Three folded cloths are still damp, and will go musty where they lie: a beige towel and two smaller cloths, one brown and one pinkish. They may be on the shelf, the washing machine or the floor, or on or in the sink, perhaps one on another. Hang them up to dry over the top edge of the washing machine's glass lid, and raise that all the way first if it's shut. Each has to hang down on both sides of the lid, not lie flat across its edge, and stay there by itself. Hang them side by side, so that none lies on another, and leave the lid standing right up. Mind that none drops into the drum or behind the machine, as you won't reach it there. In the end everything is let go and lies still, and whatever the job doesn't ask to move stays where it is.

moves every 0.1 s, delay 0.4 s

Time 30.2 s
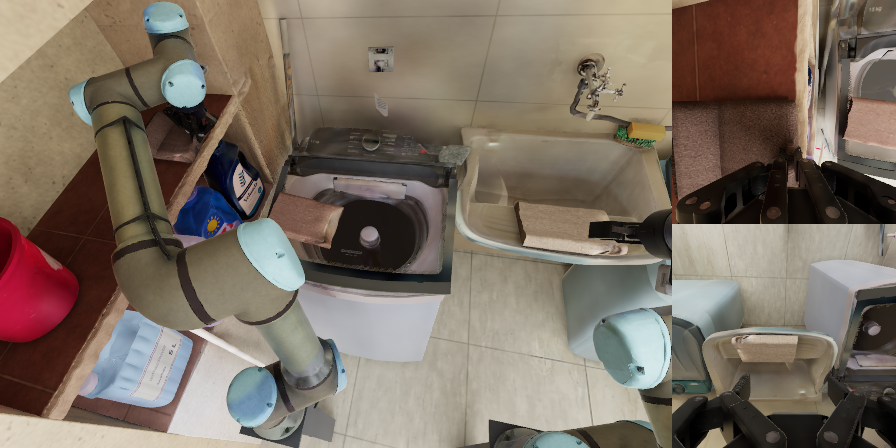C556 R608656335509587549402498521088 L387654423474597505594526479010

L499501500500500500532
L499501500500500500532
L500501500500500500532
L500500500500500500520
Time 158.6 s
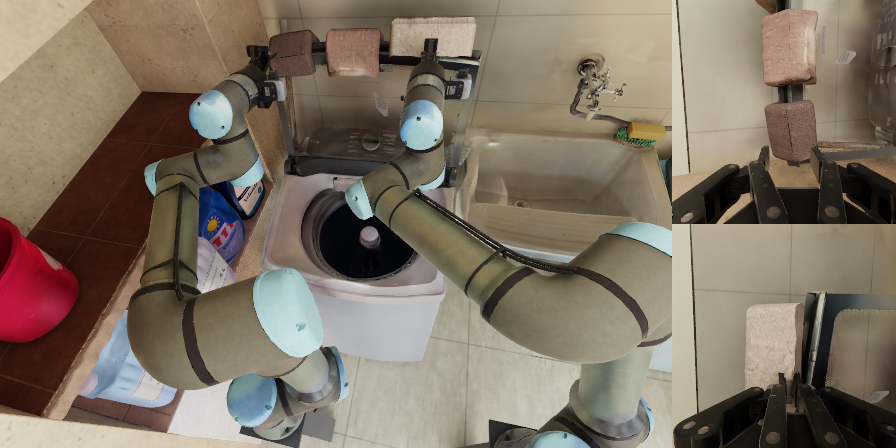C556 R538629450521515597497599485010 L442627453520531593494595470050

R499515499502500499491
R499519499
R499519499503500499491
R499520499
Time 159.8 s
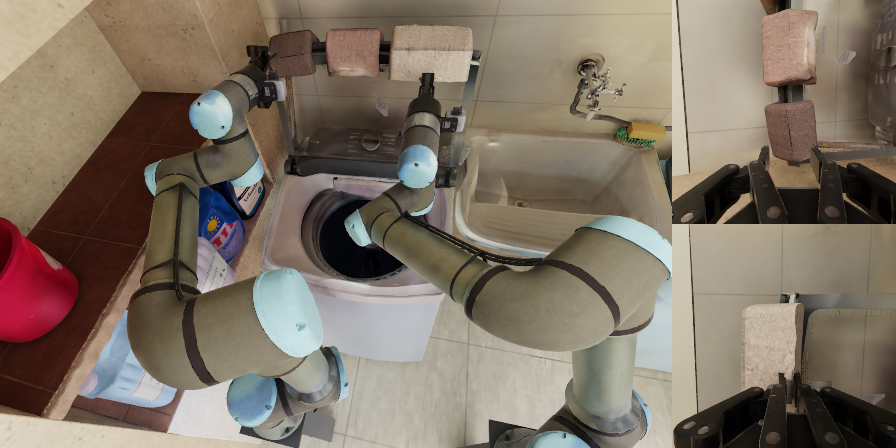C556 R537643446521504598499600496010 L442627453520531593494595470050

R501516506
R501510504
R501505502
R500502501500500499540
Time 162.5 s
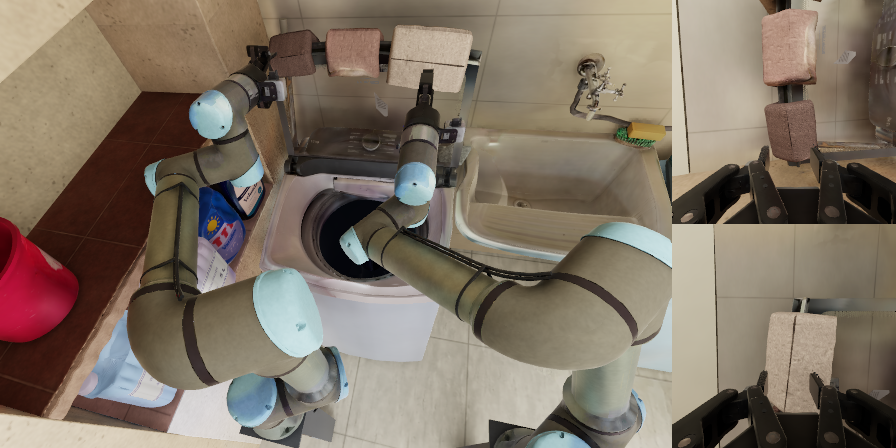C556 R534635434521498598500600502051 L442627453520531593494595470050

hold
hold
hold
hold
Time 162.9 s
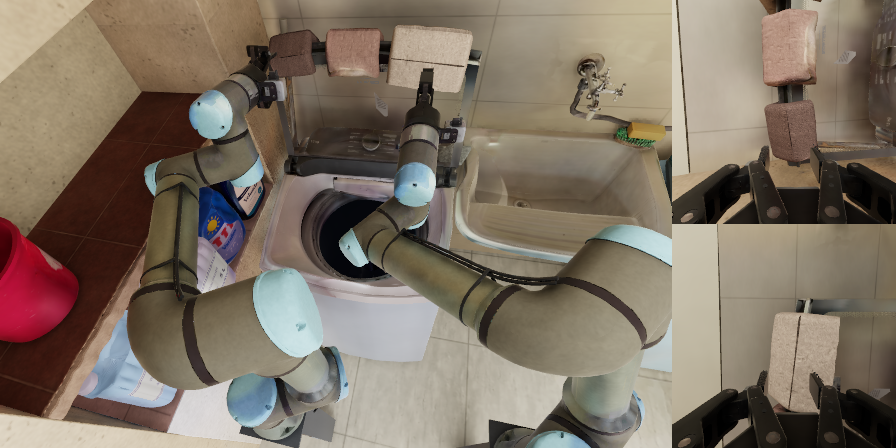C556 R534634433521498598500600502051 L442627453520531593494595470050

hold
hold
hold
hold
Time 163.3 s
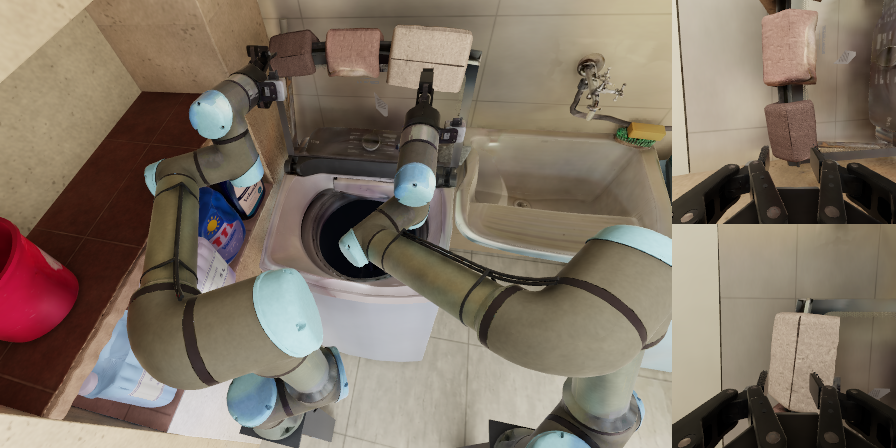C556 R534634433521498598500600502051 L442627453520531593494595470050

hold
hold
hold
hold
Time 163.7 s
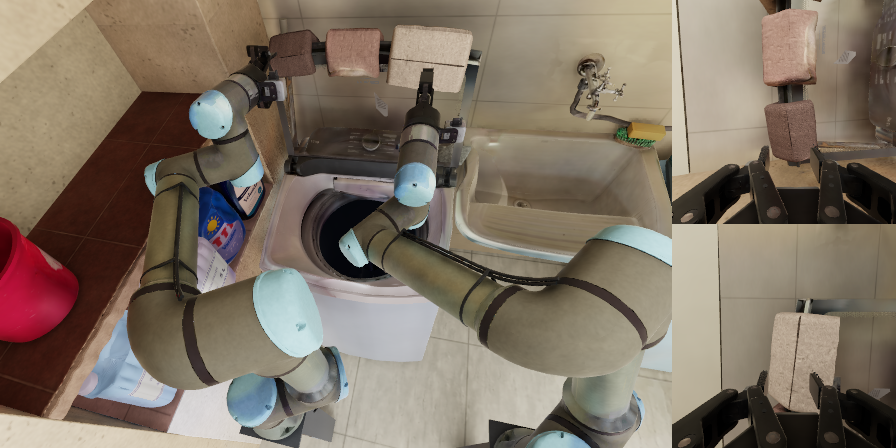C556 R534634433521498598500600502051 L442627453520531593494595470050

done
